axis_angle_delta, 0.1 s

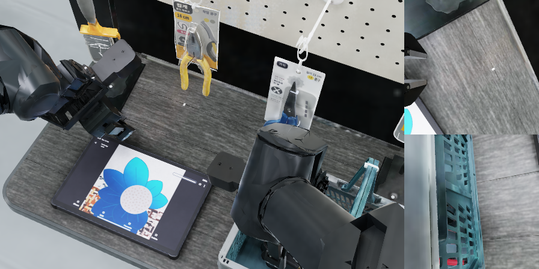R 498 -115 51, -5 -14 -99, 100 -8 -4, 59. L 582 253 48, 41 -20 -89, -46 -89 -1, 27. Camera 121 -151 943, 48 25 -84, 45 -89 0

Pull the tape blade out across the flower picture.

right position: 0.4 0.2 4.2; rotation: 0.02 -0.99 -0.16 3.0; gripper: 1.8
left position: 0.0 0.0 0.0; rotation: -0.63 -0.49 0.61 0.1; gripper: 2.8
